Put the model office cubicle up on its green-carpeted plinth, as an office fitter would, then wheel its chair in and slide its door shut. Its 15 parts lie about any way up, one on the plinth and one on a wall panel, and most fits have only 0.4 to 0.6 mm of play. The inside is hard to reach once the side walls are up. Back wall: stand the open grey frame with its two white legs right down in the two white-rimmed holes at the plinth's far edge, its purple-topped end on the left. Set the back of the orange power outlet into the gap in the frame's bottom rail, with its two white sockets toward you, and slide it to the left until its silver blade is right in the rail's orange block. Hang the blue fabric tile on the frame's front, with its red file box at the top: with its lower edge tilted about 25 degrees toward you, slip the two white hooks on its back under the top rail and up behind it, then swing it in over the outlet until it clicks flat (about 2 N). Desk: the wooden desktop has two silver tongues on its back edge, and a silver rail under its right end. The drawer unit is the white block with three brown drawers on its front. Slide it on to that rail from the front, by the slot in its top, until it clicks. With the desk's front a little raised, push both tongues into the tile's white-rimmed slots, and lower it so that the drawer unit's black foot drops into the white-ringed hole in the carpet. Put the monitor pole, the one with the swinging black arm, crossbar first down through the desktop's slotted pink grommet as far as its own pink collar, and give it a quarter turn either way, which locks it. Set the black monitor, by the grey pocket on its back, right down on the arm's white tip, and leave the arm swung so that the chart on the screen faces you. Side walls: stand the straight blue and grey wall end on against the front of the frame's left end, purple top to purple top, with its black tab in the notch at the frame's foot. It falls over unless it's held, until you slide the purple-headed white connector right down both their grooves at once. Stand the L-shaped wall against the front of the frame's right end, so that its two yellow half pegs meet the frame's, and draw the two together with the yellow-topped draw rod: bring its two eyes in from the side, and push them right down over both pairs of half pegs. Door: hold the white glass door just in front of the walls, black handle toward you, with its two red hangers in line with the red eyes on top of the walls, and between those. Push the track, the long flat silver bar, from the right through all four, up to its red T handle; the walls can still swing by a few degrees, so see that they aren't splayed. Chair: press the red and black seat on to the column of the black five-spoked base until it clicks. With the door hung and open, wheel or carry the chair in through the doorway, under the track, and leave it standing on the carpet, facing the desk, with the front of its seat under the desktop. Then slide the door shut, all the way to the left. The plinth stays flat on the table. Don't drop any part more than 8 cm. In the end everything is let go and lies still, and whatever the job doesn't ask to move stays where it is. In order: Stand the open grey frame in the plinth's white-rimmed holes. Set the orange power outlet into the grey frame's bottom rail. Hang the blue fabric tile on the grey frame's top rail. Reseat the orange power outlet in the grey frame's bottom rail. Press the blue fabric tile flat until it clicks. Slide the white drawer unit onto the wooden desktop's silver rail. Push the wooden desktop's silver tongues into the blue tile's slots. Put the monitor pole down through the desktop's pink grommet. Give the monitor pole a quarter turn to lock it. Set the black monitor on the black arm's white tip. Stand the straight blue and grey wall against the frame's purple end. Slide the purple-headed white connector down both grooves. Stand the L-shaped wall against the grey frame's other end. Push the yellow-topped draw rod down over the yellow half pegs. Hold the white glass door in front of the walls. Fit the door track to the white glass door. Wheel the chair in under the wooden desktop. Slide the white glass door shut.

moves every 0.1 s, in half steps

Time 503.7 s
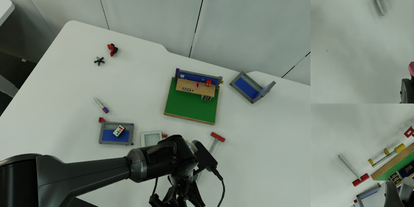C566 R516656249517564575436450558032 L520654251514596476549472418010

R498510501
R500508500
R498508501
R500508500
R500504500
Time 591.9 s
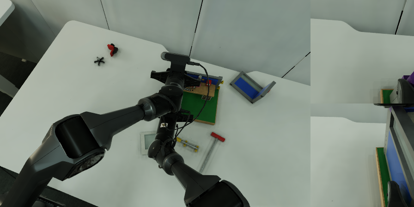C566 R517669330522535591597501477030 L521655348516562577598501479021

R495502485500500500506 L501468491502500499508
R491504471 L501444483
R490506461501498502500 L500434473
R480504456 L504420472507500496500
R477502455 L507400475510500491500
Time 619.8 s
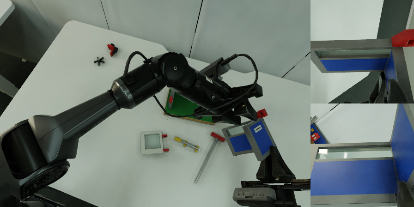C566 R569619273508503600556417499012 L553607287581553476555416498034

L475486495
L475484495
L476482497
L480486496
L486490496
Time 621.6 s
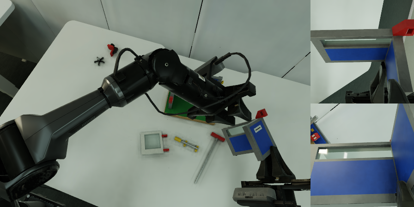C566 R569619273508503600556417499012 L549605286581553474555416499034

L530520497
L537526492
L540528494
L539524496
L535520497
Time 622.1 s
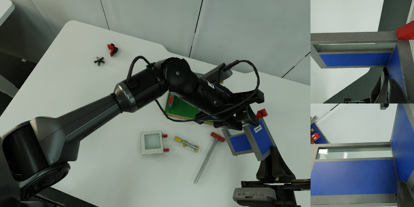C566 R569619273508503600556417499012 L554608284581553474554416499034

L529518499
L521516502
L520516502
L522516503
L523516501
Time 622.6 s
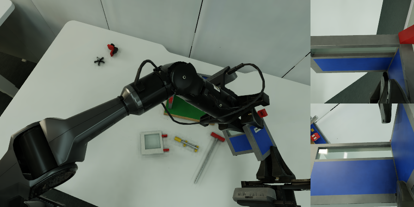C566 R569619273508503600556417499012 L557610283581552474554416500034

L525518500
L520516502
L514514504
L510510505
L510508505
L510510505
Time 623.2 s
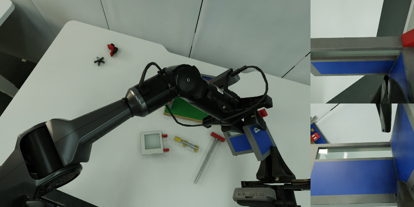C566 R569619273508503600556417499012 L559611283581552474554416500034

L510510505
L508508504
L505504503
hold
hold
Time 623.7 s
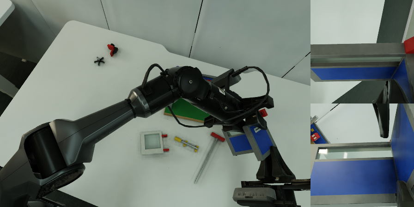C566 R569619273508503600556417499012 L560612283581553475555416500034

hold
L500500500500500500466
L500500500500500500466
L500500500500500500481
L499500498500500500489
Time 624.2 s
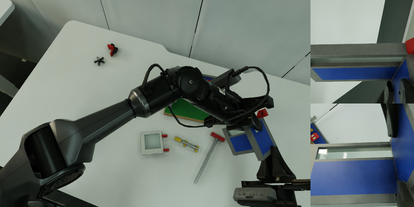C566 R570619273508503600556417498012 L560612284581553475555416499012

L500500500500500500489
L500500500500500500489
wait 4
R498502501500500500514
R498502501500500500511
R498500501500498500508
L499496498
R500504500 L499492498
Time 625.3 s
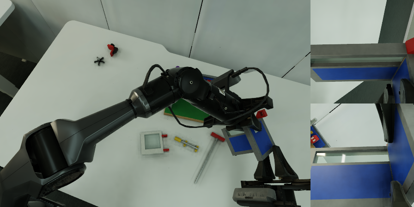C566 R569618273507502600556417498022 L560613284581554475555417499012

R502504499 L499494498
R501504485 L498494501
R500502468 L498494501
R497504459494500502500 L498494501
R498504454494500502500 L499494503
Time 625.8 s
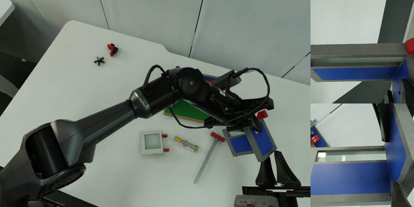C566 R569617269507502600556417498023 L560613283581553475555416499012

R497502465494500506500 L499496503
R498498475492500509500 L497498503
R500488479489502512500 L496512514514506498490
R500484481484502516500 L495524523528514495490
R505474482480506523500 L495532529538520494490
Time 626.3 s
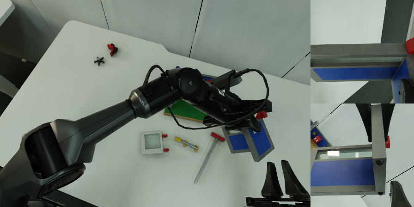C566 R569613264508507599562421500023 L559614284580554476553416489012

R507470481478508530500 L494540533542522493490
R507476489475510535500 L496550533541524496490
R510482497473512542500 L495554531541524496490
R506486505474512544500 L495554529539526496490
R502486506475512546500 L494550527540526494490
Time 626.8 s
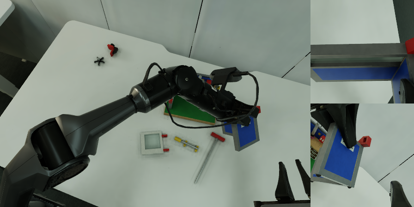C566 R571607263512524596579439505023 L557622290579557478545422456012

R497486505475512546500 L492548528538526494490
R492484502475512546500 L492548528538526494490
R489486497475512546500 L492548528538526494490
R487486492474514544500 L491550526538526494490
R485486486473514542500 L491550526536526495490
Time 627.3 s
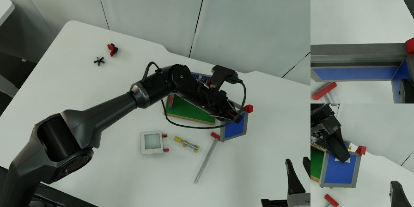C566 R569600263510540591595468503023 L555630296578560480531437429012

R484488484471514541500 L491550524536526495490
R481496487471512541500 L489550525537526497490
R479506492469512541500 L489548525537528497490
R477522505469512541500 L488548523536528495490
R476534516469512541500 L486550523536528495490
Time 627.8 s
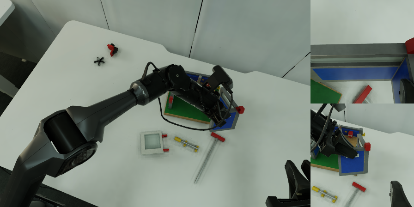C566 R566598261505558582600495497023 L552639301576562482513458410012

R481530514477508528500 L486548523538528494490
R488520508486504517500 L486548523536528495490
R494512502494502506500 L486548521537528497490
R496506499 L485550519535530497490
R496506499 L485548519534528495490
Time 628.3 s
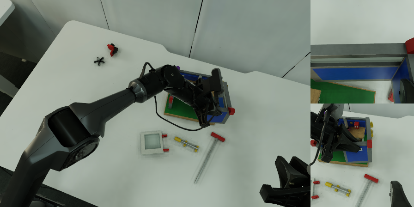C566 R564602263502564577600506493023 L549647306575564483492483402012

R496506499 L485546517532528496490
R497506499 L485544517526524496490
R500504500 L488540516518518498490
L492532509510512499490
L496526508504506499490
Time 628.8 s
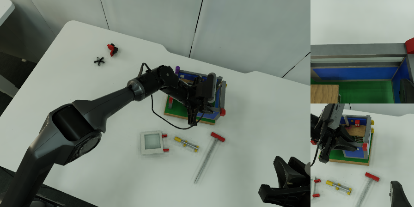C566 R564602263502565576600506493023 L546654310574566484479500402012

L498520507
L499518509499502498490
L499518509
L499518511499502498490
L499516511
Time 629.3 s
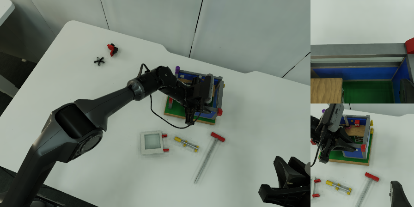C566 R564602263502565576600506493023 L545658312573566484478501402012

L502512508
L503508501
L504502499
L503500497
L503500497
L504502499
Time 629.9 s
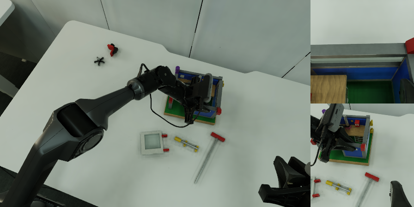C566 R564602263502565576600506493023 L545659313574566485478502402012

L504502499
L501502497
L501500496
L501500496
hold
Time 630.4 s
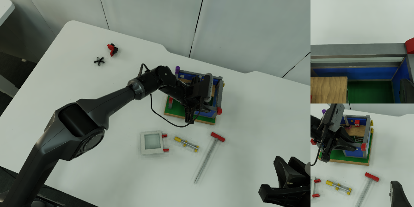C566 R564602263502565576600506493023 L545659313574565484478501402012

hold
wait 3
L497500503
L495500506
L494502508497500499490
L493502511
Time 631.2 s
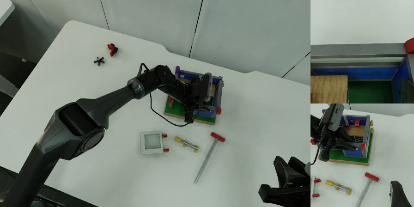C566 R564602263502565576600506493023 L545659313574565483478500403012

L495504512
L498504513
L501504508
L499502504
L499502503
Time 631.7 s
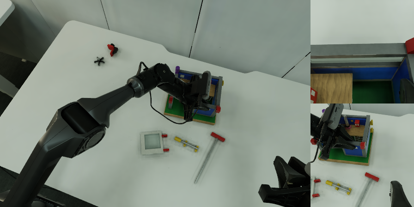C566 R564602263502565576600506493023 L545659315575564482477500403012

L497502503
L497502503
L497502503
L497502503
L499502503
L499500503
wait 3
L499500503500500500518
L499500503500500500518
L499500503500500500513
hold
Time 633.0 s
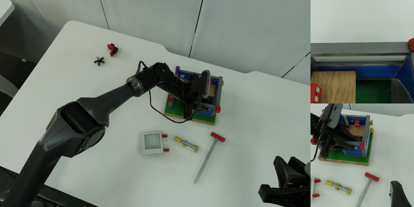C566 R564602263502565576600506493023 L544659316575564483478500402028

L501502496
L501502496
L489494499
L478482503
L469476501
L463474503
L463474501
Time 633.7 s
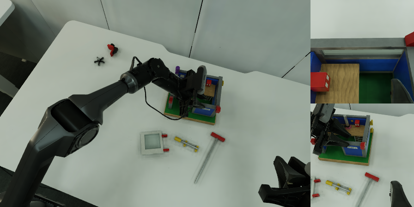C566 R564602263502565576600506493023 L541655317575564484479501402028

L461476498
L471478488501504504500
L481478479504506507500
L494484466507510510500
L504490455509512514500
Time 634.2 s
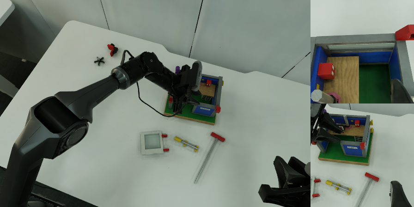C566 R564602263502565576600506493023 L535649317573567486477505403028

L518498431513514521500
L524502417517516528500
L515526415516516531500
L505548423512512532500
L493560437509508529500
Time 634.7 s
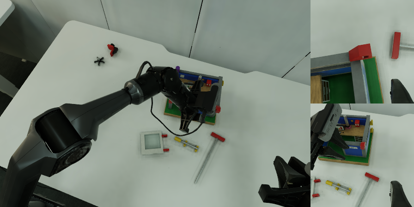C566 R564602263502565576600506493023 L538651301557581485464508407028

L483568447505506528500
L480570450504506526500
L479570452504506526500
L484556463502504520500
L483552467501504516500
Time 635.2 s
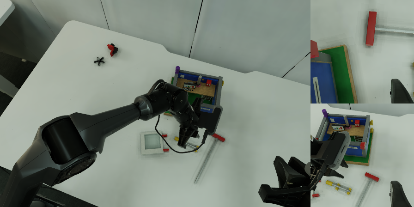C566 R564602263502565576600506493023 L535661293543589486459505409028

L482550470501504516500
L480552471501504516500
L483548472500504515500
L486544475500504513500
L487538479499502511500
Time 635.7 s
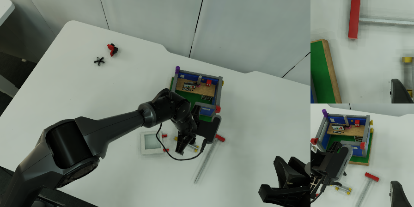C566 R564602263502565576600506493023 L533667289535592486456503410028

L488536481499502509500
L488534481499502509500
L488534481501502508500
L488534481501502508500
L491530484500502506500
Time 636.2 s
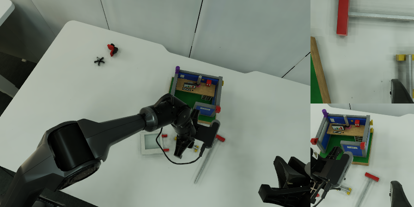C566 R564602263502565576600506493023 L532670287532594486455502410028

L494524489500502506500
L495522491
L495520491
L498516492
L498514492
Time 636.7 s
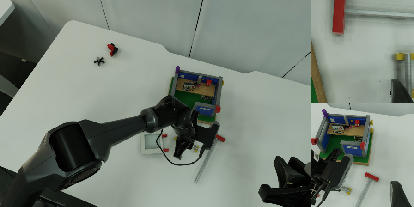C566 R564602263502565576600506493023 L531671286530594486455502411028

L498514492
L499508496
L499504498
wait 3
L502508499
L503516497
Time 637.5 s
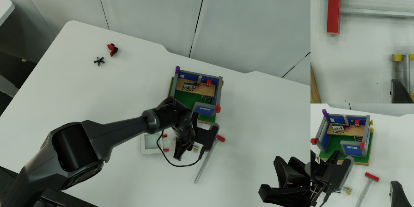C566 R564602263502565576600506493023 L531673285529595486455501411028

L507522496
L508522498
L508518498
L510514499
L512512498
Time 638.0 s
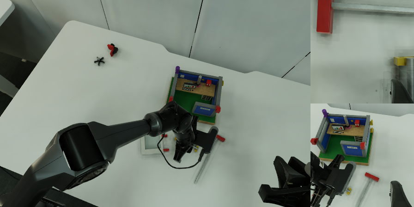C566 R564602263502565576600506493023 L531678284528595486455500411028

L515512500
L513508500
L511500501
L509496501
L509494501
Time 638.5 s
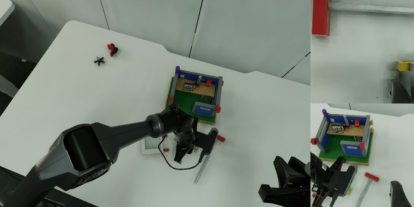C566 R564602263502565576600506493023 L532680284528595486455500411028

L509494501
L509494501
L507494502
L504496501
hold
hold
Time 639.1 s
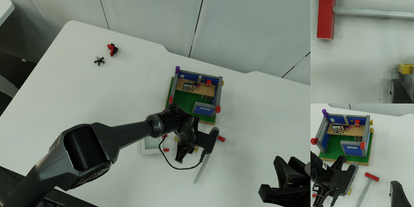C566 R564602263502565576600506493023 L533679284529595486455501411028

L500498500500502500471
L500498500500502500471
L500500500500500500486
L498500501500500500494
L497500499500500500494
L498500501500500500495
L497502499
L498500501
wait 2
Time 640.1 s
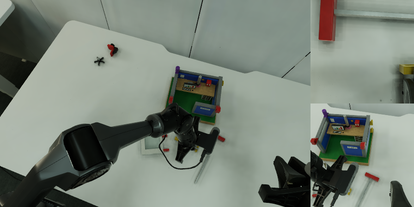C566 R564602263502565576600506493023 L533679284530595486455501411006

R500500500500500500512 L497486499
R500500500500500500512 L496470499
R500500500500500500506 L489462504502496506494
L481458506505494509494
L464464513507490515494
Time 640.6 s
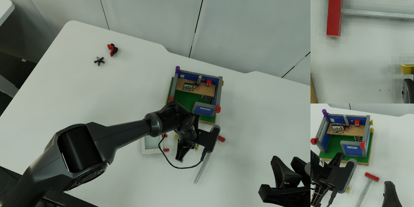C566 R564602263502565576600506493034 L532674285529595489457502410006

L453468517510488520494
L437468526514484525494
L426466532517478528494
L441472527514482523494
L441468531517480522494
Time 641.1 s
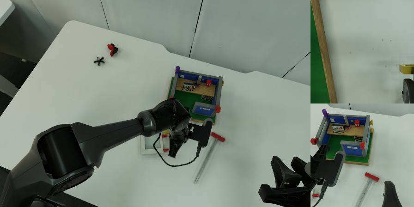C566 R564602263502565576600506493034 L522669290516599500468505406006

L434464538520478523494
L443468531519482519494
L444468541521480519494
L441468552524478517494
L451474545520480517494
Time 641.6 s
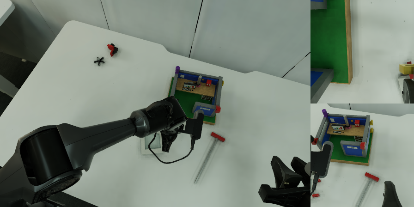C566 R564602263502565576600506493034 L512663297504599515479515403006

L451476557522480516494
L450478568524478516494
L457478568523480512494
L457476577526478511494
L459474582528476510494
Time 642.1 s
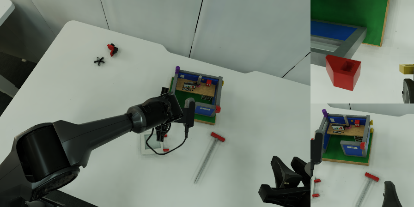C566 R564602263502565576600506493034 L504661308493596528490527404006

L463476577526478511494
L460476578526478511494
L454478580529476512494
L458480572526478511494
L457476575528478510494
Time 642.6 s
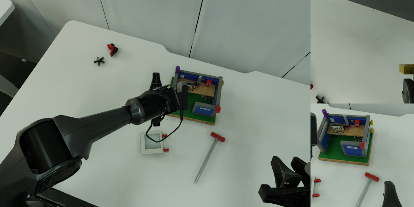C566 R564602263502565576600506493034 L498657322483589543501543410006

L453472578530478509494
L459472570526480509494
L473480546519486507494
L483488524510492505494
L490492514506494505494
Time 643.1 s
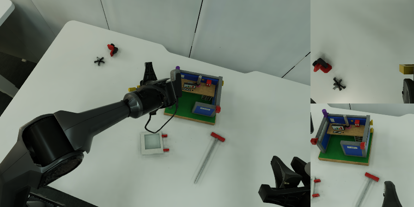C566 R564602263502565576600506493034 L493654331477583551507553416006

L492494509505496503494
L492494509505496503494
L494494508503496503494
L494496506
L495496506
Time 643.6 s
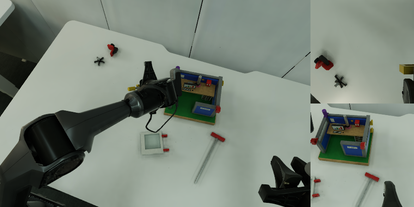C566 R564602263502565576600506493034 L492654332475582551508554416006

R478500478488492495500 L497498503
R457500457478486490500
R458500454476486491500
R468500464476492483500
R472500477474492472500
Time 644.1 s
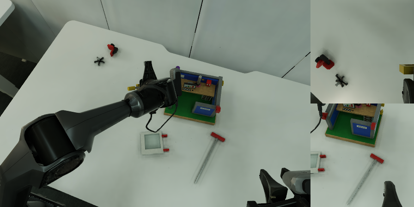C566 R556601256500574567600497504034 L492654332475582551507555417006

R468512512479494467500
R469526541482496464500
R475526548488496470500
R470526551493494471500
R464528553495492472500
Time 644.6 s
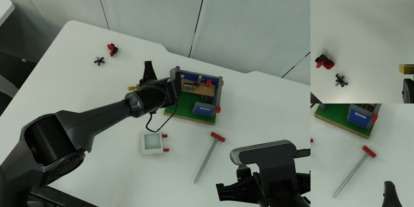C566 R549607264514580558596475512034 L492654332475582551507555417006

R457530558497492471500
R450532556499490471500
R447532552500488473500
R445532551502488472500
R463522537502492480500
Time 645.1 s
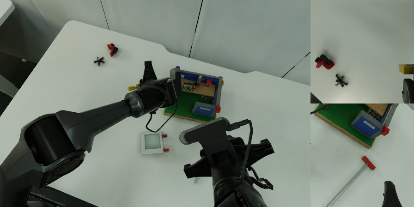C566 R539614275523578558588458521034 L492654332475582551507555417006

R460522532505492482500
R451526532504490480500
R438532536505488477500
R454524527505490482500
R453524523505490484500
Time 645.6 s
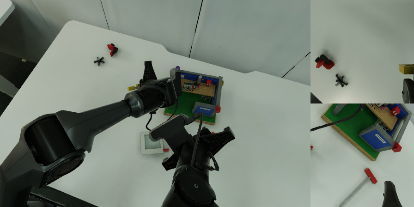C566 R528620281529573562578445529034 L492654332475582551507555417006

R447526523507488483500
R434532525509486481500
R452524520508490485500
R450524516508488485500
R442528516508486485500
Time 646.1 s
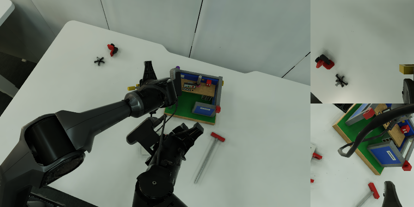C566 R516628286531567567567434535034 L492654332475582551507555417006

R430534516510482484500
R447526511509488489500
R471510507506494494500
R491498505
R499492504
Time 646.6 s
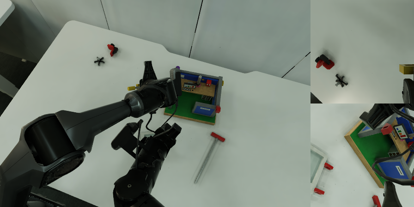C566 R508633288530563571559429538034 L492654332475582551507555417006

R503494503
R503494501
R503494501
R503496501
R503496501
hold
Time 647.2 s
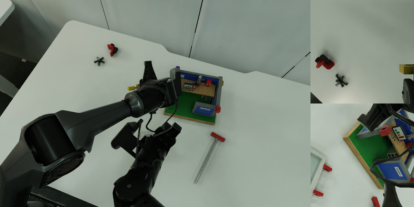C566 R508632288530563572560429537034 L492654332475582551507555417006

hold
R493518477503490495500 L486504483492492494494
R482536457504478492500 L471510467484484490494
R478542450503474491500 L465510461481482487494
R453532458503468491500 L460508452478476484494
R433520467505466490500 L460506446477474480494
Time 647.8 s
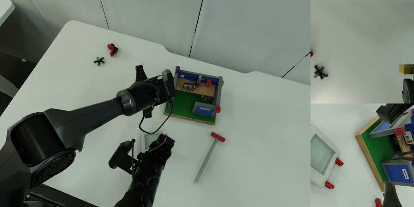C566 R505637282525559577551425542034 L487655327474587541517546413006

R438512478506472492500 L468504453482478483494
R433514479503472491500 L472504452482478483494
R428516479503470489500 L475504449481476481494
R431514480503470489500 L479502452482478483494
R422510479503468489500 L477502448481476481494
